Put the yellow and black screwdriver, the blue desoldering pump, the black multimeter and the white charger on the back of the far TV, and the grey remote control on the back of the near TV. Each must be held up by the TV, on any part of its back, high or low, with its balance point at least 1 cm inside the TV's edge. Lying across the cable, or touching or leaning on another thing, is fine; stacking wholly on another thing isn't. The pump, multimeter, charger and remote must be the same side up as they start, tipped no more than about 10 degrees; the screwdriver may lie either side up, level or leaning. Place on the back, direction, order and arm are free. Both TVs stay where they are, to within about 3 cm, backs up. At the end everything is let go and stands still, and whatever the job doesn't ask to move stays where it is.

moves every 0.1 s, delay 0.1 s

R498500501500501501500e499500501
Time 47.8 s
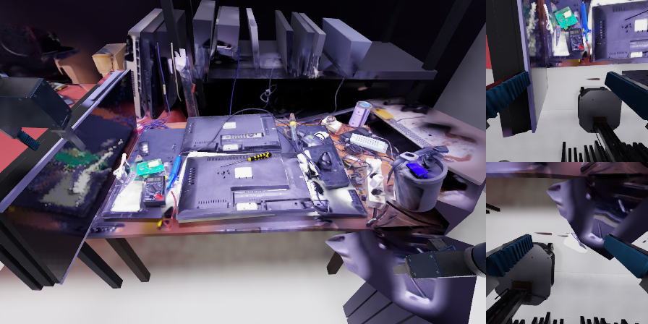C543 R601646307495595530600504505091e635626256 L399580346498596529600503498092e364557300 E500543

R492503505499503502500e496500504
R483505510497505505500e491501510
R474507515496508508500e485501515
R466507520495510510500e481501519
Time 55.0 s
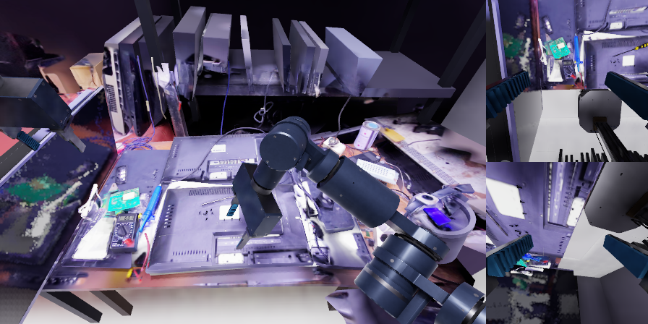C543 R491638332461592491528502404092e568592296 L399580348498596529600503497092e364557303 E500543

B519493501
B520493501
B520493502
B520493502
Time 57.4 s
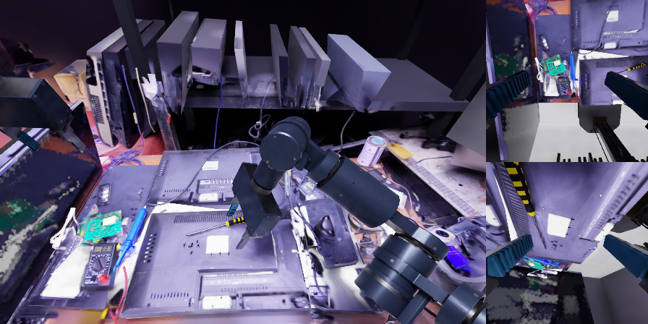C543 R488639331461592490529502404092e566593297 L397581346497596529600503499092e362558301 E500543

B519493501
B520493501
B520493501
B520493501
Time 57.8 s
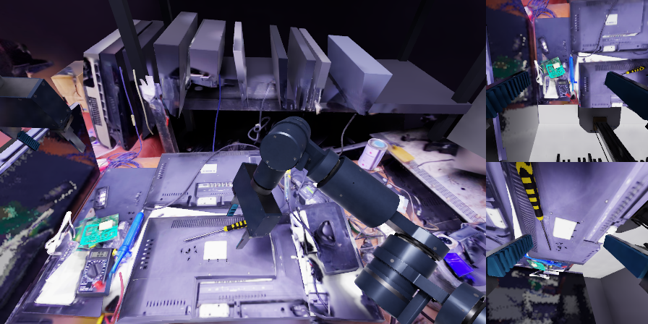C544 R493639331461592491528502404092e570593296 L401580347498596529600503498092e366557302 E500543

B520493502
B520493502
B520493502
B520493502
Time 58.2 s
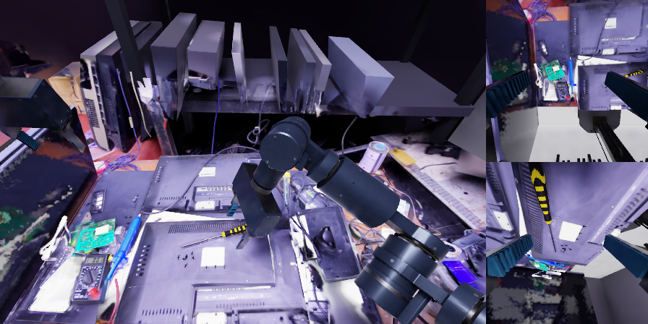C543 R492636331461592490529502404092e570591296 L401578346498596529600503498092e366555301 E500543

B520493501
B520493501
B520493501
B520493501
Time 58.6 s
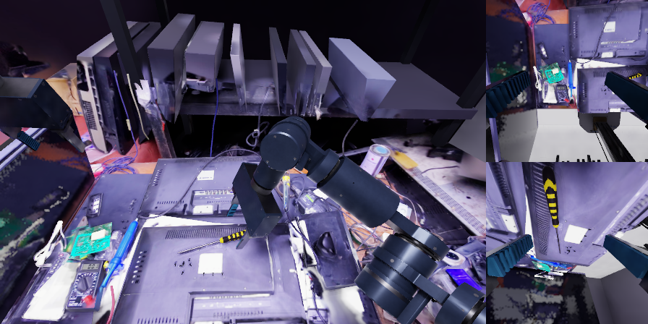C543 R491637332461592491528502404092e569591297 L400578348498596529600503497092e365555303 E500543

B520492501
B520492502
B515494501
B510496501
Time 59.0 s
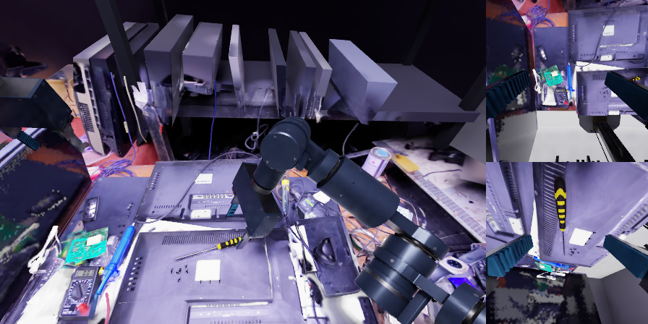C543 R492638331461592490529502404092e570592296 L401579346498596529600503498092e366556300 E500543

B506497501
hold
hold
hold
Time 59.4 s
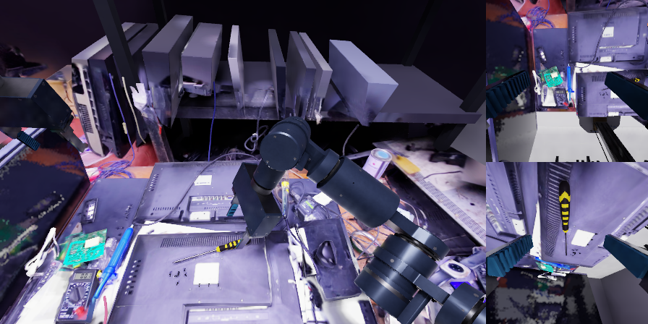C543 R493636329461592490529502404092e571591295 L401578345498596529600503498092e367555299 E500543

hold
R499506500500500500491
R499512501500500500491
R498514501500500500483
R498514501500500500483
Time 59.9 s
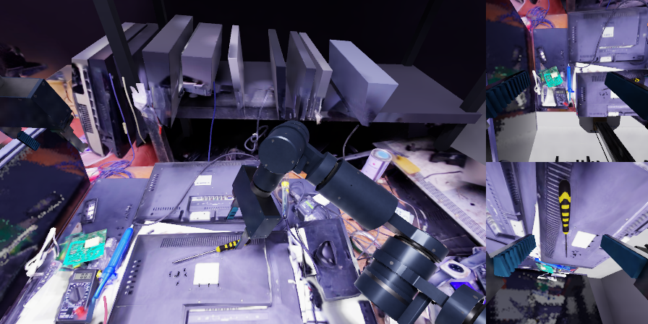C543 R492639330461592490529502404079e571592295 L401578345498596529600503498092e367555299 E500543

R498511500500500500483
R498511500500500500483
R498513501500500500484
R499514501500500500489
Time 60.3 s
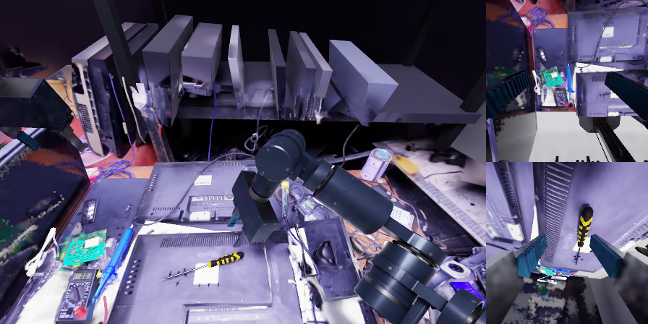C543 R492645330461592490528502404052e570593293 L401578345498596529600503498092e367555299 E500543

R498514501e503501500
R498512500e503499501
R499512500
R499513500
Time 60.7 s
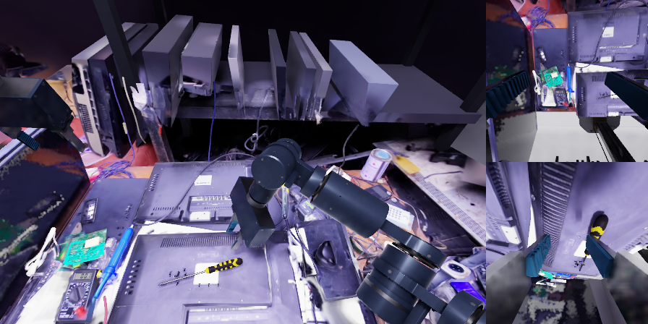C543 R490650330461592490529502404045e570594293 L401578345498596529600503498092e367555299 E500543

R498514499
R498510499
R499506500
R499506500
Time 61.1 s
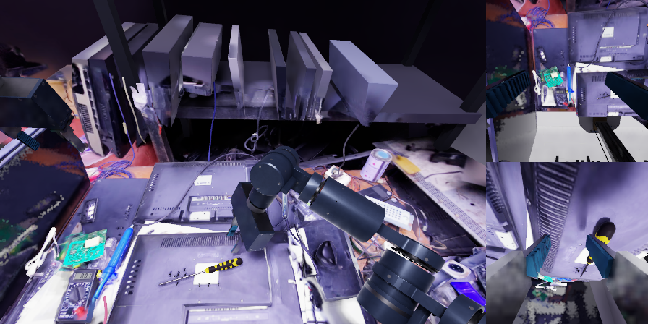C543 R490655330461592490528502404045e570596292 L401578345498596529600503498092e367555299 E500543

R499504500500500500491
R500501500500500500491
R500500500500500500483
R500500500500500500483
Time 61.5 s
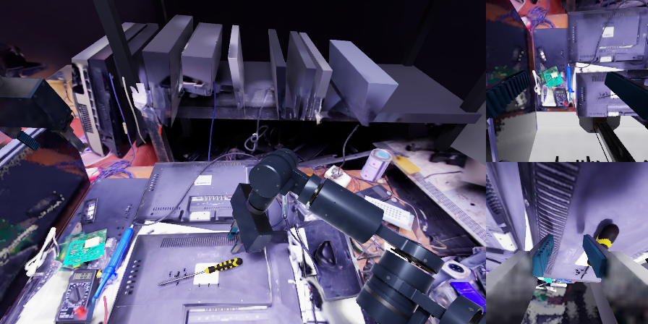C543 R490656330461592490528502404033e570596292 L401578345498596529600503498092e367555299 E500543

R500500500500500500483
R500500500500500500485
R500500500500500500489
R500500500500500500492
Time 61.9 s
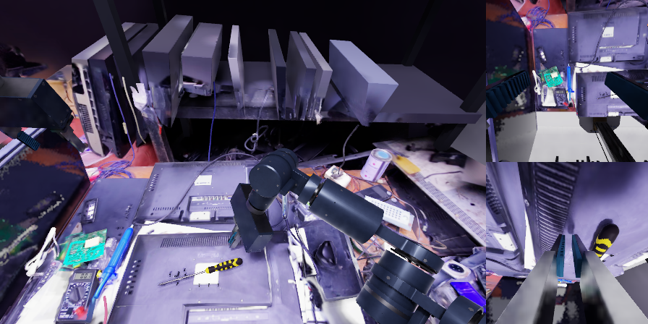C543 R490656330461592490528502404006e570596292 L401578345498596529600503498092e367555299 E500543

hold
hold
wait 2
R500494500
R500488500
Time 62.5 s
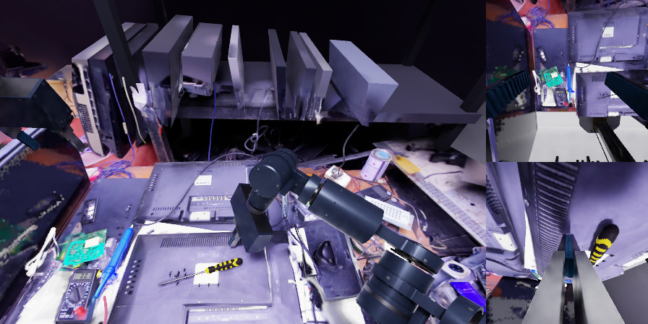C543 R490656330461592490529502404000e570596292 L401578345498596529600503498092e367555299 E500543

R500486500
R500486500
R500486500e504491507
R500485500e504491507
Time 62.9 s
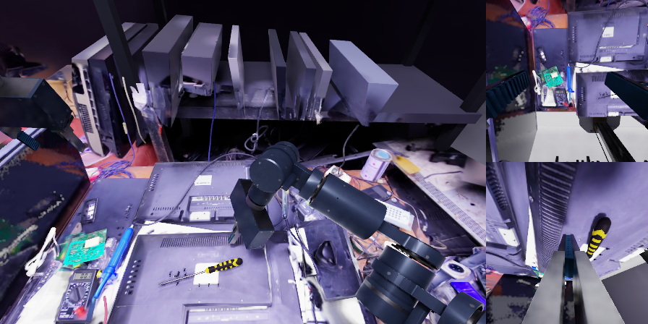C543 R490651330461592490529502404000e570594293 L401578345498596529600503498092e367555299 E500543

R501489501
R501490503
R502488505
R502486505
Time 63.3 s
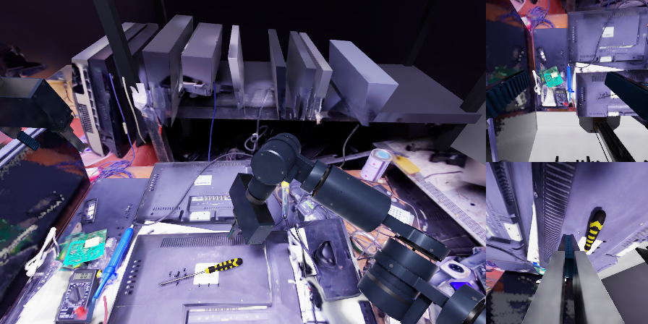C543 R490646330461592490529502404000e571591295 L401578345498596529600503498092e367555299 E500543

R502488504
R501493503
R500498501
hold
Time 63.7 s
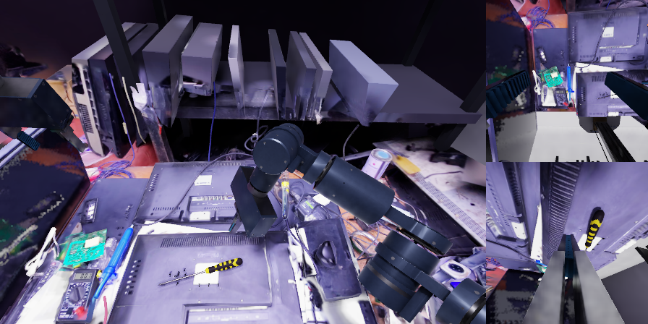C543 R491642332462592490529502404000e571588296 L401578345498596529600503498092e367555299 E500543

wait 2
R498503495500500500540
R496505490500500500540
R495507488499499500531
R495507488500499500509
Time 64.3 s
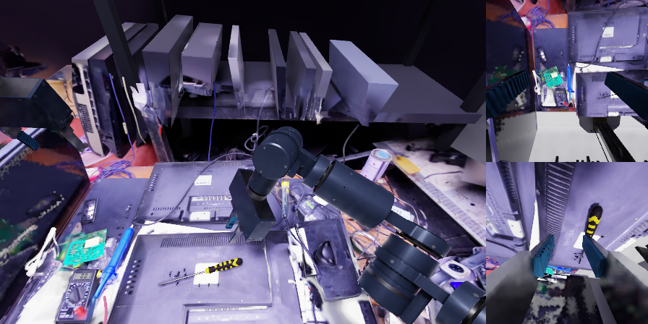C543 R490643329461591490529502404040e571590295 L401578345498596529600503498092e367555299 E500543

R496506488
R496506488
R496506490
R496506489
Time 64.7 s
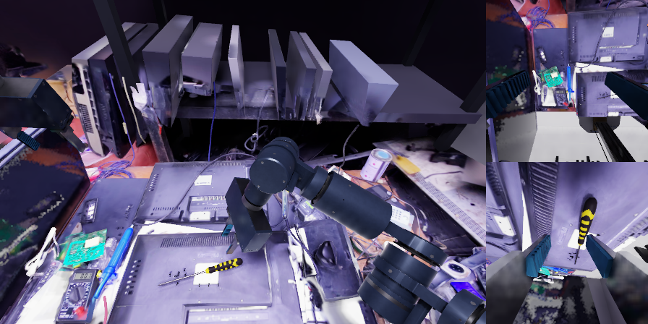C543 R487645324461591490530502405045e571594293 L401578345498596529600503498092e367555299 E500543

R495506488
R495507488
R496507488
R496507488499499500500
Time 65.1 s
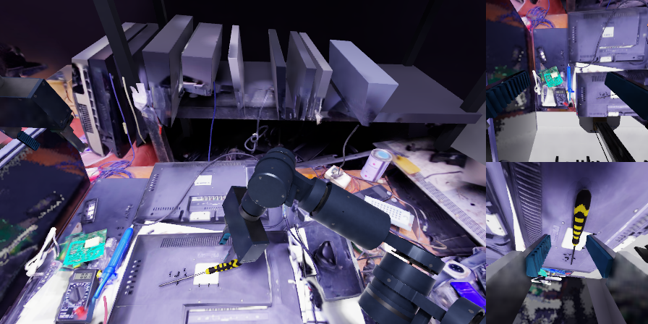C543 R486648319461592490530502405045e571597291 L401578345498596529600503498092e367555299 E500543

R495506489
R495505490
R497509494
R498513498e504503500
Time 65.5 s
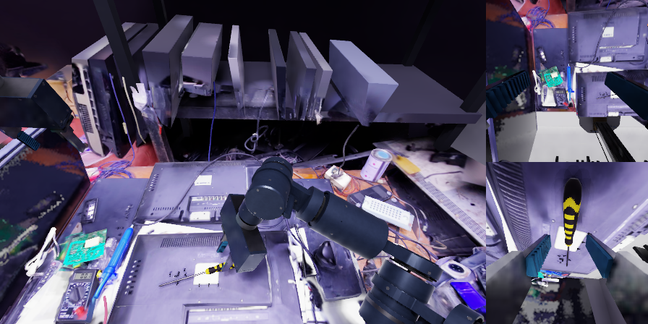C543 R484651315461591489530501405045e570600289 L401578345498596529600503498092e367555299 E500543

R498514499e504502501
R499510500
R500507500
R500507500
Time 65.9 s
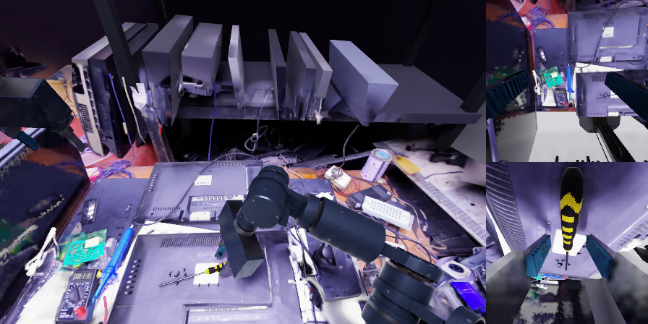C543 R483655315461591489530501405045e571600289 L401578345498596529600503498092e367555299 E500543

R499504500500500500491
R499501500500500500491
R500500500500500500483
R501500500500500500483
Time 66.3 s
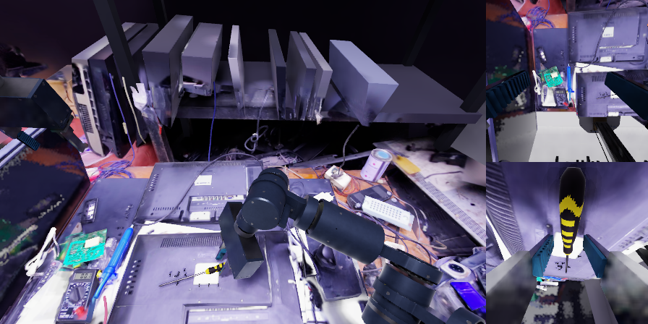C543 R483657315461591489530501405033e571601289 L401578345498596529600503498092e367555299 E500543

R500500500500500500483
R500500500500500500485
R500500500500500500488
R500500500500500500492
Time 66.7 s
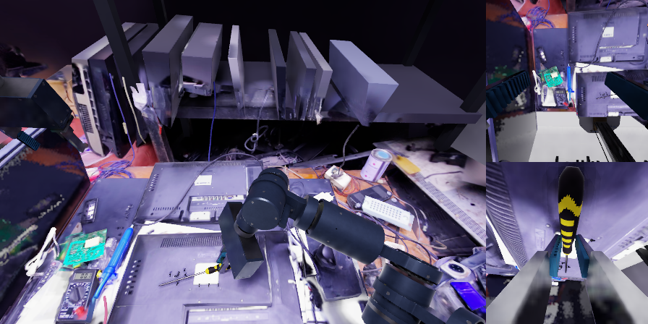C543 R483657315461591489530501405017e571601289 L401578345498596529600503498092e367555299 E500543

R500500500500500500492
R500494500500500500492
R500488500
R500486500
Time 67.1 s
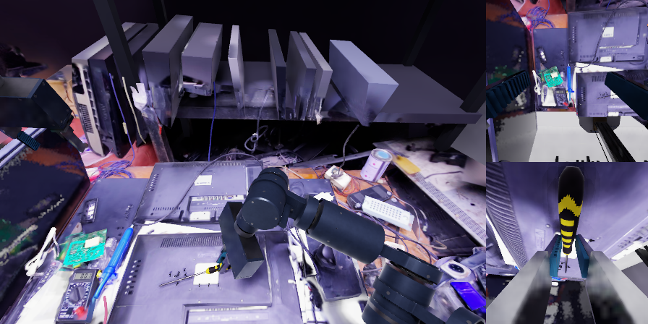C543 R483656315462592489530501405017e571600289 L401578345498596529600503498092e367555299 E500543

R500486500
R500486500
R500486500
R500489500
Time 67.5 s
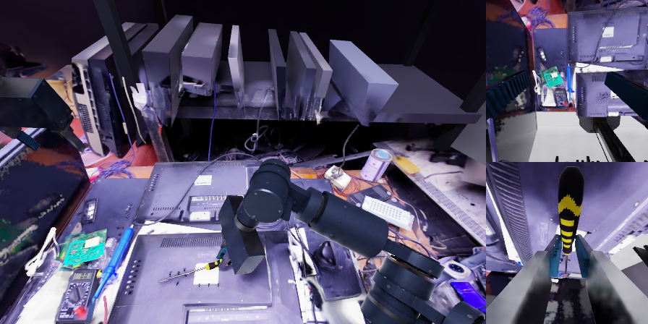C543 R484650315462592489530501405017e571598290 L401578345498596529600503498092e367555299 E500543

R501489502
R502487504
R502487506
R502488505
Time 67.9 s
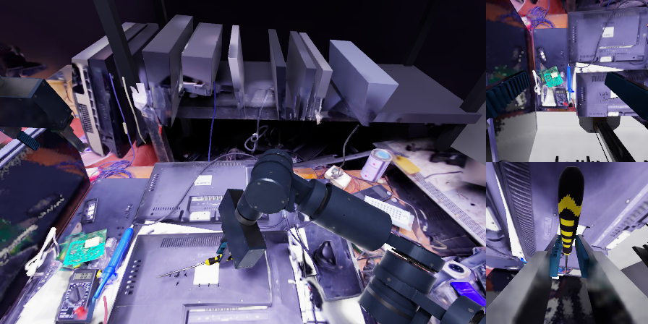C543 R484645316462592489530501405017e571596292 L401578345498596529600503498092e367555299 E500543

R501494502
hold
hold
hold
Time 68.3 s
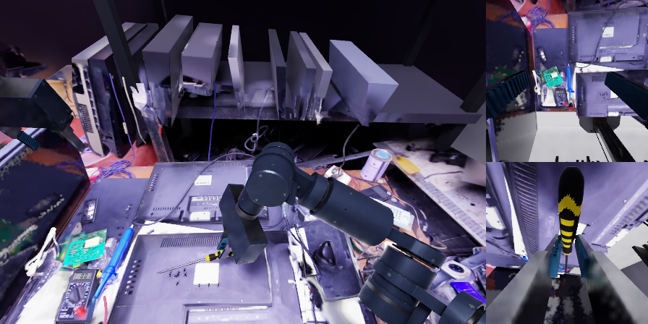C543 R485642317462592489530501405017e571594293 L401578345498596529600503498092e367555299 E500543

L501502501e501502500
L504509504501501500500e503509502
L507518508501503500500e505519503
L511526511502505500500e508528504
L514534513503505500500e511537503
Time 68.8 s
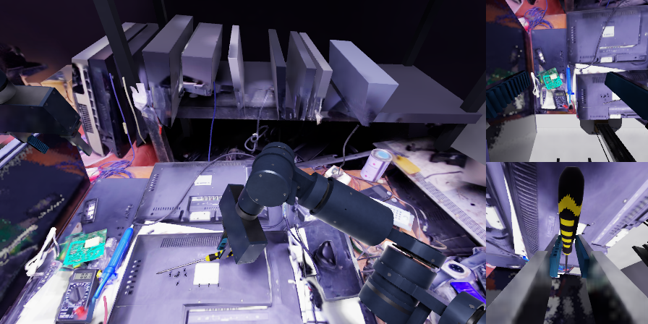C543 R485642317462592489530501405017e571594293 L403583347498595530600503496092e369561300 E500543

L516541513503505499500e513544500
L519546512503506498500e515551496
L519550509504505497500e517556491
L517552506504504497500e517559485
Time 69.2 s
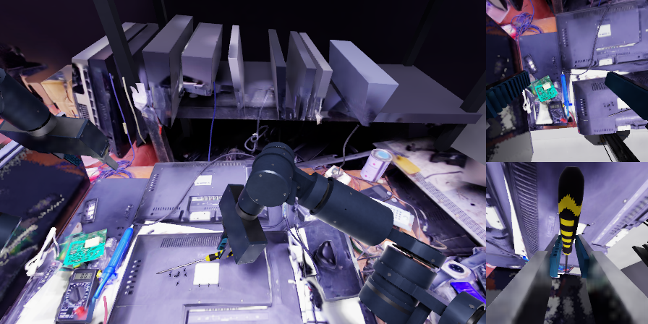C543 R485642317462592489530501405017e571594293 L410601353502593535599502488092e374580299 E500543

L517554501504503496500e519561478
L514554496504501496500e520562471
L508554491503500496500e521560464
L502552486503498496500e521556458
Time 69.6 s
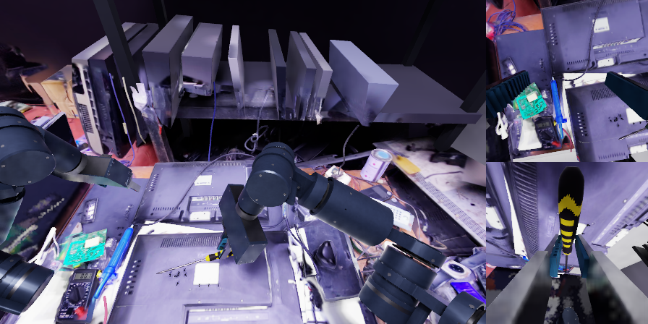C543 R485642317462592489530501405017e571594293 L416622353509591542599498484092e382605289 E500543

L496550481502495497500e520550453
L490547477501494499500e520542451
L485544474500493500500e519537449
L481540471499492501500e518530450
